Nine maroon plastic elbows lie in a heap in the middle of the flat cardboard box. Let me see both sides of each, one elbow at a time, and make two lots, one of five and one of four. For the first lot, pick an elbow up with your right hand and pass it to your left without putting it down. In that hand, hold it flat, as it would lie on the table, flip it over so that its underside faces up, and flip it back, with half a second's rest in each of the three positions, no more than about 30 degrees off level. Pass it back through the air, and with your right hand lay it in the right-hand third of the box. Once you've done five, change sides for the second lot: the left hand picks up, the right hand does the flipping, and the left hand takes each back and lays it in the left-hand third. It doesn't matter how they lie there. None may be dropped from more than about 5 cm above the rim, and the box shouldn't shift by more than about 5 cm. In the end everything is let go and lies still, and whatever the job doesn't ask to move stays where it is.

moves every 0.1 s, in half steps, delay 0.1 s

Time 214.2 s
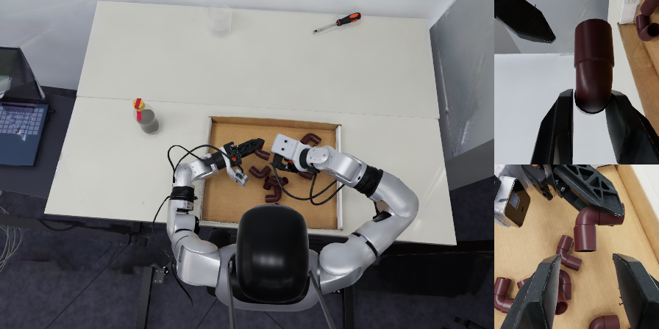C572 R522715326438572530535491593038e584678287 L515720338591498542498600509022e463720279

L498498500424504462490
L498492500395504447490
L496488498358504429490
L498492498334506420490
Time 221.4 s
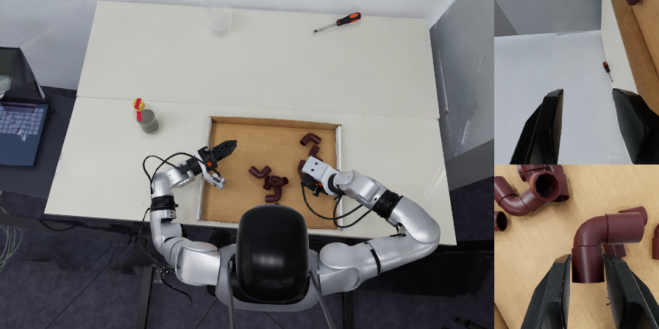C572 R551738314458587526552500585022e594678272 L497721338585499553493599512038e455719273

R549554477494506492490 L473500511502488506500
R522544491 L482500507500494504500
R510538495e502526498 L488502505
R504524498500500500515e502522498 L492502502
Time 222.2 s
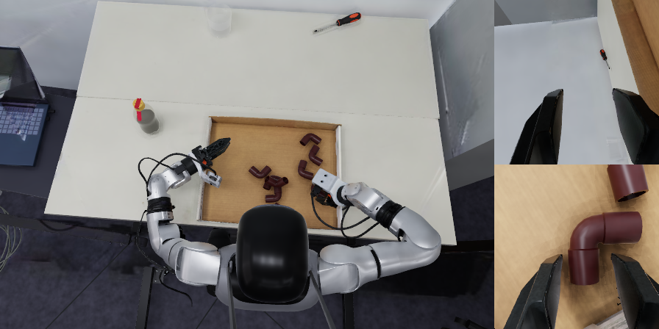C572 R559749309462589523554501584035e595682268 L493721339582501558490599512038e454719272

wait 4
R500488498500494498500
R498474498502488498500
R480452503510464493500
R464436508516442491500
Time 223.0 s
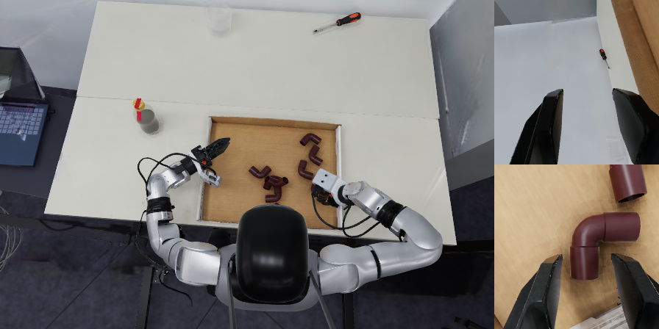C572 R559746309462590522550500587035e595680268 L492721339581501558490599512038e454719272

R441438515521416487500
R431448520523402483500
R423460524523398481500
R427466522523400481500
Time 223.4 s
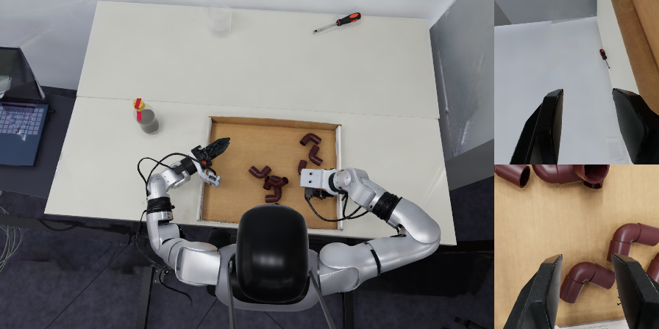C572 R547735312458590513501487599035e593679273 L492721339581501558490599512038e454719272

R445476521519418483500
R459480516517434487500
R479490511510462492500
R490494507506482496500
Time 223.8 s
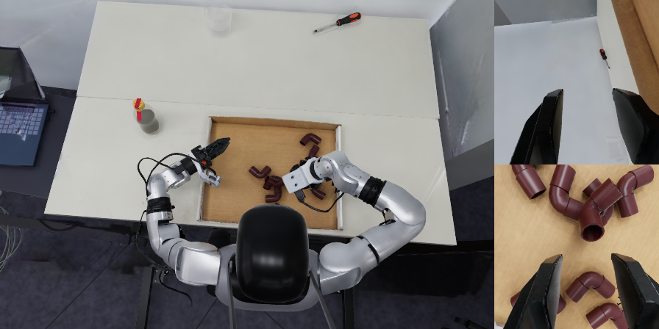C572 R537731315461592503455478586035e588680282 L492721339581501558490599512038e454719272

R498498504
R496496502
R496496502
R496496504
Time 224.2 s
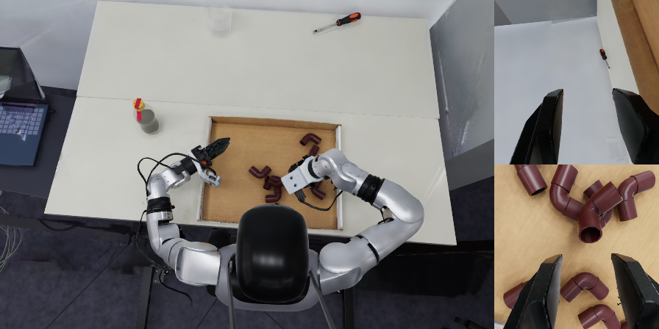C572 R537731315463593502450478584035e587680283 L492721339581501558490599512038e454719272

R498496502
hold
hold
hold
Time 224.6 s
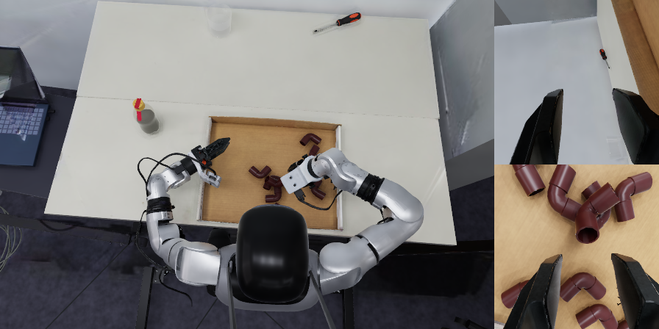C572 R537730316463593503450477584035e587680283 L492721339581501558490599512038e454719272

R500508502498508508500
R498518504499514516500
R492536504497520522500
R486544509497522526500
R478548509499514518500
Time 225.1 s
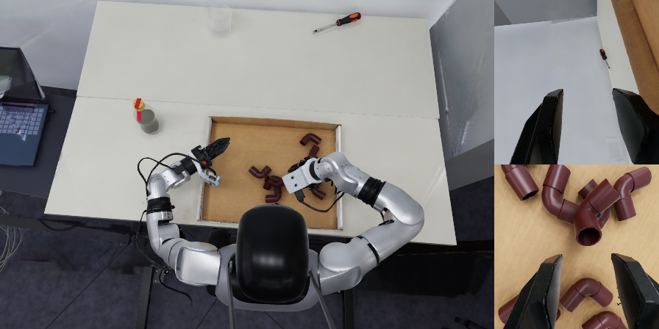C572 R537735316456589505459475588035e588683282 L492721339581501558490599512038e454719272

R472548507501506510500
R474542505
R482540503
R494526502500504500474
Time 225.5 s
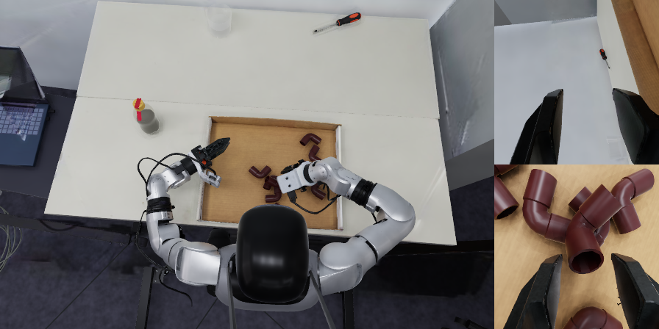C572 R532742318450586507465472589035e586688283 L492721339581501558490599512038e454719272

R498516498498502500474
R502508498498502500485
R502506496498500500487
R502502496498500500487
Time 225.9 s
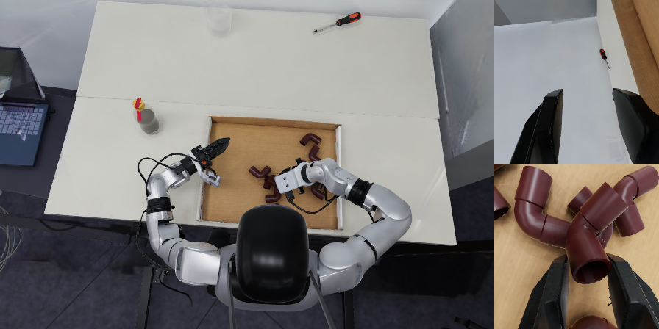C572 R531744318449586508466472590024e586690284 L492721339581501558490599512038e454719272

R502498496498500500487
R493468514512490507490 L506500498500502500500
R484440533529480515490 L514500493500506500500
R465416564553462527490 L531500486498516498500
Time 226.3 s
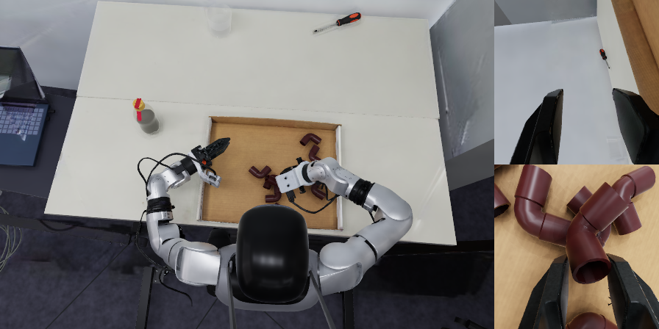C572 R531742319448585509464468588024e586689284 L492721339582501558490599512038e454718272

R456412584570450536490 L547500480496526498500
R451424595580444542490 L555498475496530496500
R455438594582442542490 L557502473494532498500
R464456574566452535490 L549504477494526498500
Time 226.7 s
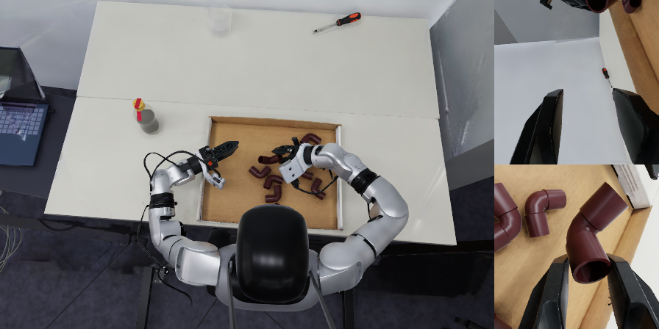C572 R523729334427564523455429554024e582690287 L500720336589501546492599512038e455718274

R481470555551462523490 L541504482494522498500
R497484528527480513490 L525506489496512500500
R506500508508490504490 L512504495498506500500
R508498502 L506502498
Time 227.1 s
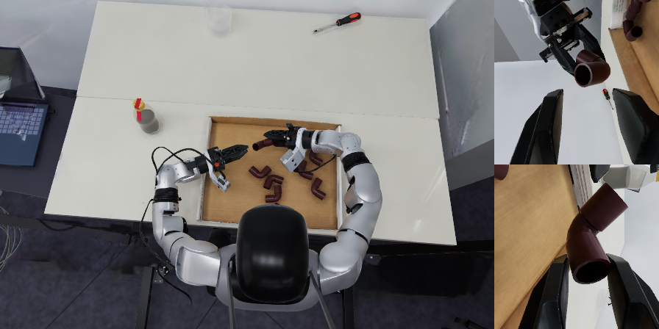C572 R519725343415547522457413522024e571692295 L505720333593501536494599511038e456717277

R496494500 L506502500
R496494500 L504500500
R494494498 L504502500
R496494498
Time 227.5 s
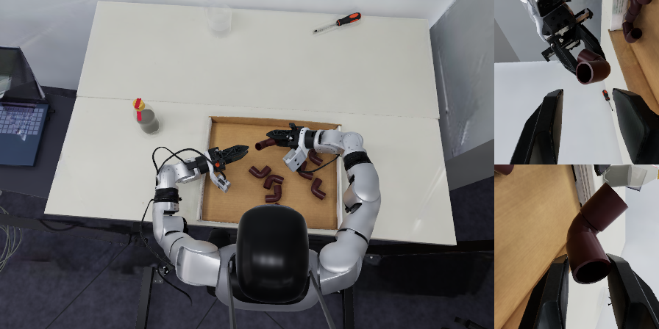C572 R520725344415547522457412522024e570692296 L505721333593502536494599510038e456717277

R496494500
hold
hold
hold
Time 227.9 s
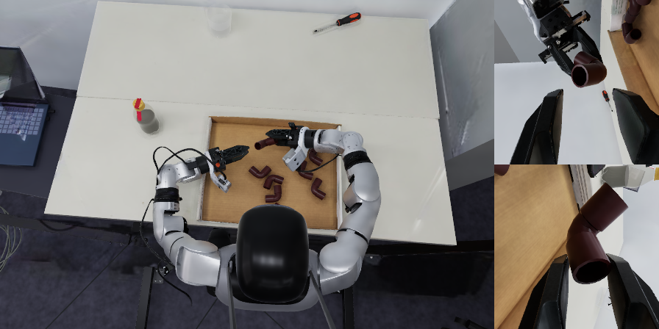C572 R520724344414547522458412522024e571692295 L506721333593502536494599510038e456717277

hold
R498498498514500505490
R500494500531498510490 L500500500498498498500
R500490500561496517490 L500500500492496490500
R498484502581494522490 L500500498485494485500
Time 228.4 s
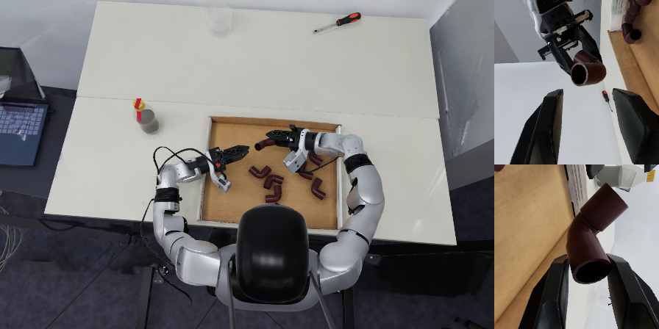C572 R519724344412540526462408512024e573693294 L506721333593501536495599510038e456717277

R498476502600494527490 L500500498481492479500
R496470502610492530490 L498502498477490477500
R500470502601494527490 L498500500479490477500
R500476498589494523490 L498500498481492479500
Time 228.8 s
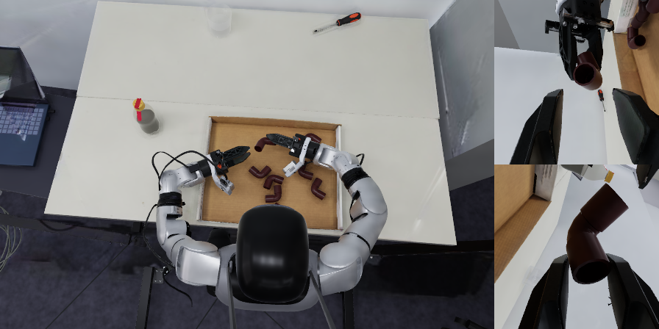C572 R519721344407506536479410461024e576699289 L506722332592496540506600498038e458720275

R508490498557498511490 L498500500487494487500
R510500497532500502490 L496500500492496492500
R508504498512500499490
R502506496
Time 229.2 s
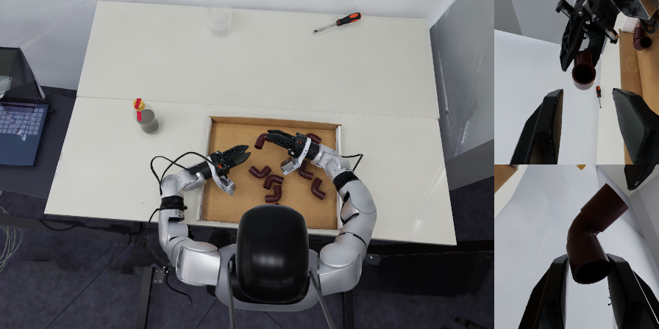C572 R519717344407486534487426434024e572704289 L506721333590492544513599492038e459721273

R502508496
R502506496 L500504498
R502506496 L500502498
R500506496
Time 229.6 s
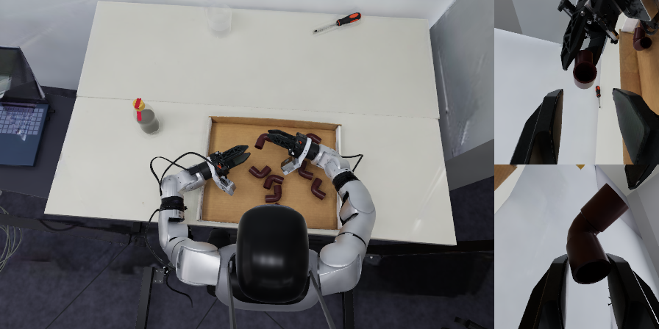C572 R519718344407486533487427433024e571704289 L506722333589492544514599491038e459721273

R500504498
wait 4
L504500504502502502500
L510500507502504504500
L521502513504506506500
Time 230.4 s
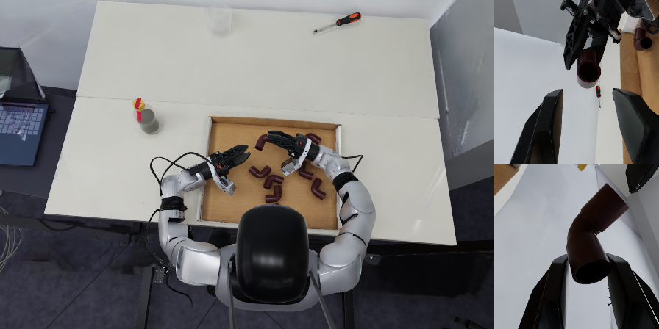C572 R519718344407486533487427433024e571704289 L506721333590492544513599492038e459721274

L531504516504508508500
L537506518502506508500
L539506518500504506500
L533506516
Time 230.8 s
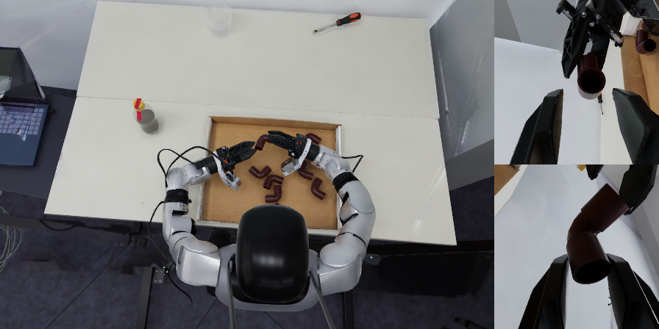C572 R519718344407486533487427433024e571704289 L512721336591493540511599494038e461720278

L529504515
L518504509500500504472
L510502505500500502472
L504502502502500502484
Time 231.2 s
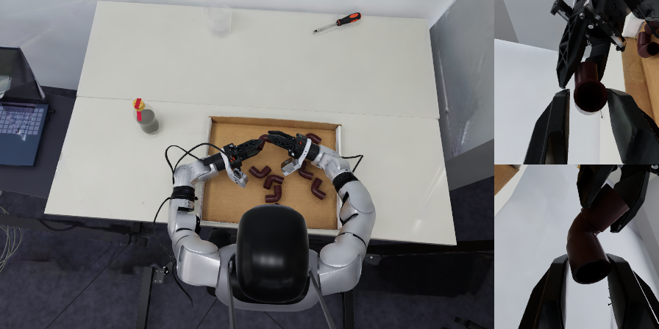C572 R519719344407486533487427433024e571704289 L515721338591493540510599493025e464720280

L504502502502502502490
R502498498500500500515 L504502500502502502490
R502500498500500500515 L504502500500502504490
R518502491494502500511
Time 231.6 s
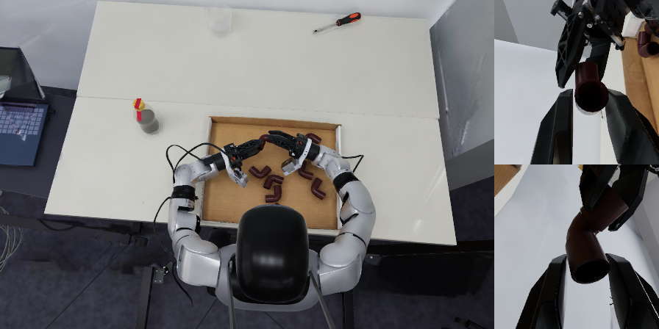C572 R519718344407486533487427433031e572704289 L516722338592494540510599494022e464720280

R537506488486506501500
R541504484470512506500 L500494500
R535498486460516508500 L500496500
R522492493444524509500
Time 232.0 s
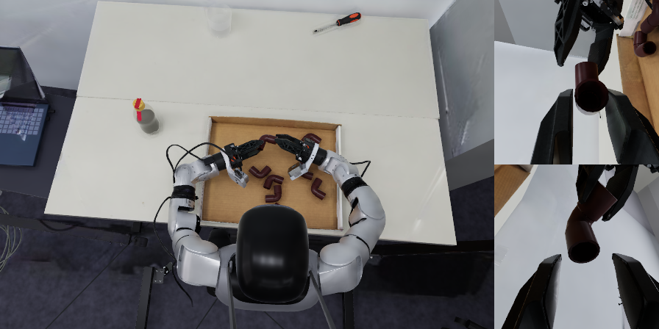C572 R525720342408491539484420442037e578703285 L516722338592495540508599493022e464720280

R508488500434528509500
R492482498421532514500
R494480500415536514500
R498484498407542515500 L500500500484500493490
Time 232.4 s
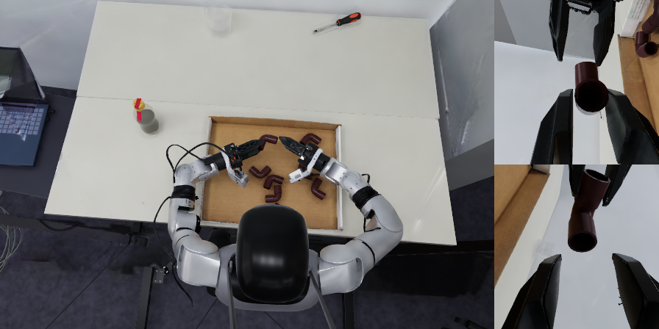C572 R527720341417507556479404482037e585700278 L516722338592495540508599494022e464720280

R496482498403544517500e511496485 L500500502467502486490
R498482498397546517500e500498502 L500498500428504468490
R502486498395546515500 L500502500397506453490
R504488496395546513500 L500496498363508435490
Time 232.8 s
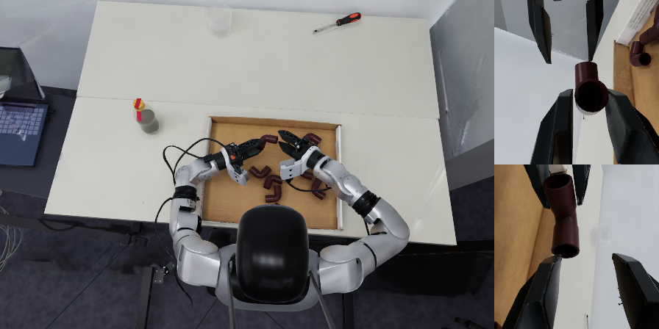C572 R526717341432537563490410542037e587698277 L516722338592496540518593468022e464721279

R506494492395546513500 L500498498340512428490
R509500490398546511500 L506496494324516419490
R511502489402544511500 L507502490316520417490
R518504493412542508500 L509506488318520419490
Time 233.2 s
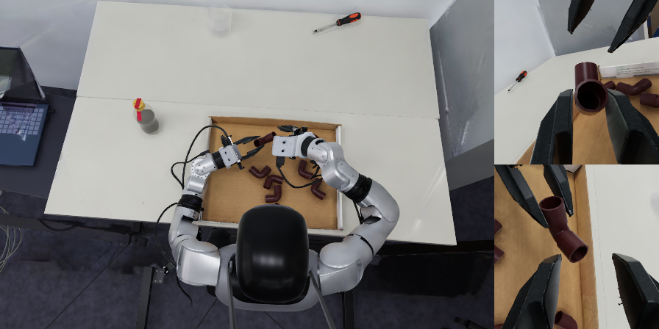C572 R525713340442566547511449585037e580693288 L515721340591494542542516411022e464723275

R514504493420538508500 L505506486322518421490
R510502493434530507500 L505502488344516430490
R508502496444526505500 L505500488361514437490
R510504497464518504500 L501502490395512453490
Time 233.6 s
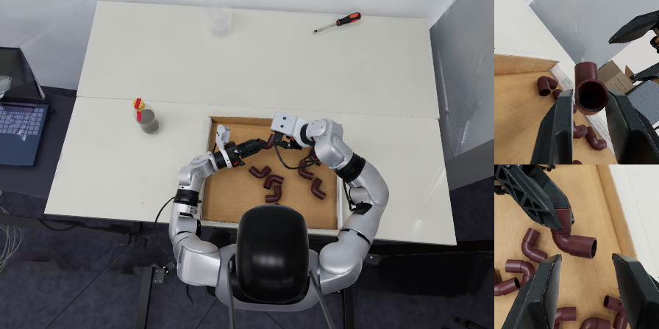C572 R525713339447580526530490595037e573686295 L516722339591495541520419445022e465722278

R508504500478512501500 L499498488426510464490
R506502500490506501500 L498500494463504482490
R502496502 L500500496484502491490
R502496502
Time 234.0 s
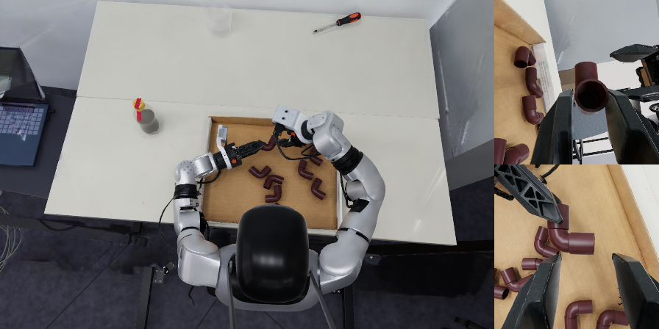C572 R526714339448583519537502593037e570683297 L516722338592495539502402482022e467721281

R502496502
R500496500
R500496502
R500496502
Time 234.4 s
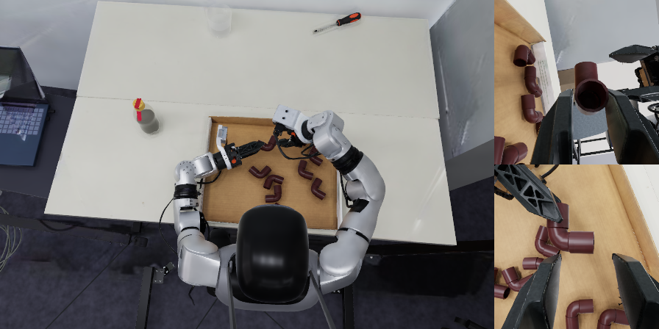C572 R527714339448583518537503593037e570683297 L516722338592495539501401483022e467721281

R500496502
L500500500504500502490
L500498500510500503490
L500500500541498518490
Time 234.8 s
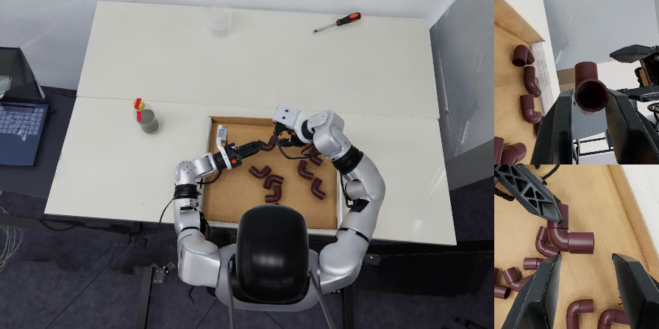C572 R527713339447583518537503593037e570683297 L516721338592493539501402481022e467721280

L500504500568494533490
L500506500607490551490
L502504498633490561490
L502500498662490572490
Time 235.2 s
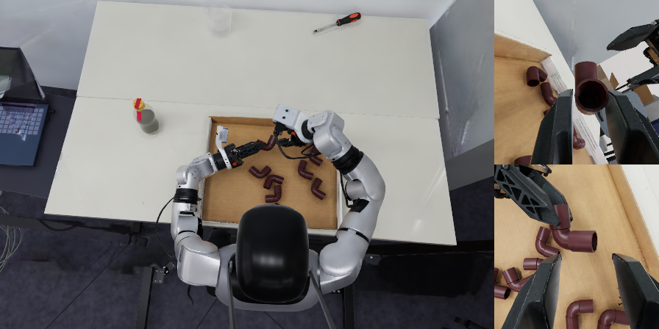C572 R526713339447583519537503593037e570683297 L515722338591494540520420444022e465722278

L504498496676490579490
L506498494687490585490
L507504490687490587490
L507508486674492581490
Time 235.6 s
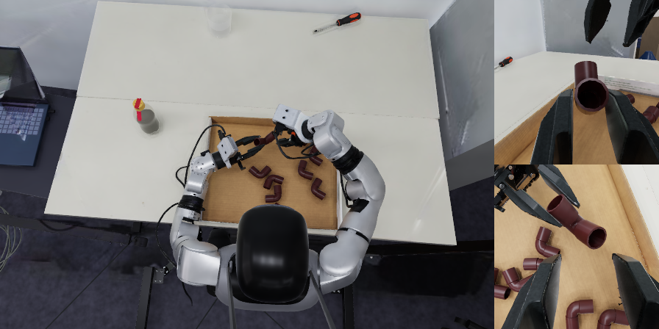C572 R526713339447583519537503593037e570683297 L515720340590493542543519412022e465723275

L509508484662494576490
L507512482631498563490
L507518480605500555490
L501518486564500535490
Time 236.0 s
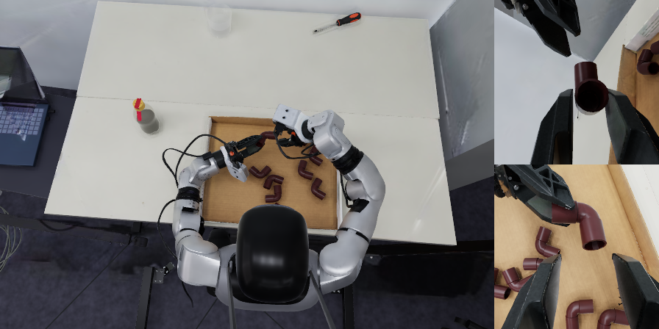C572 R527713339447583519537503593037e570683297 L516720339591492542521593471022e466721280

L500512492535500522490
L498508498514500509490
L498504500506500504490
L498502500
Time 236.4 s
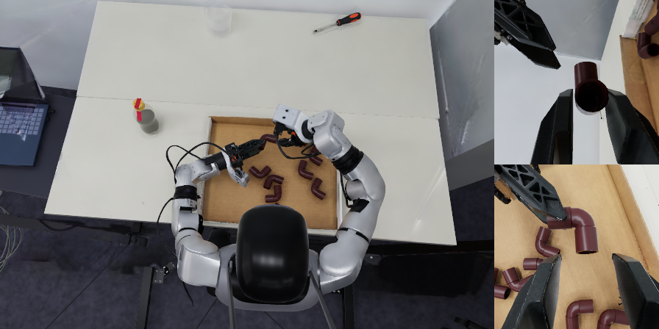C572 R527713339447583519537503593037e570683297 L516721338592494540510599493022e466721280

L498502500
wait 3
R498506500498500498500
R496512502496498496500
R490524505492496494500
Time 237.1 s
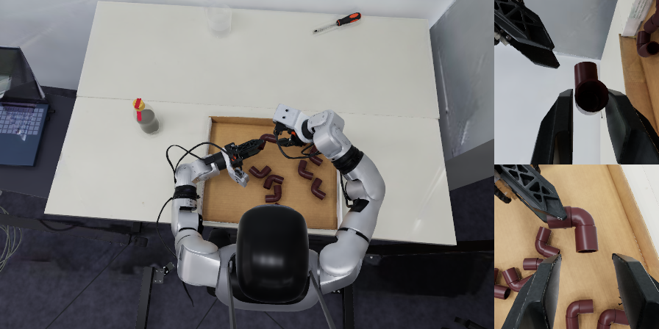C572 R526713339448583518537503593037e570683297 L516721338592494540509599494022e466721280

R486536507490494493500
R484542507492496494500
R484542507496498496500
R484536505
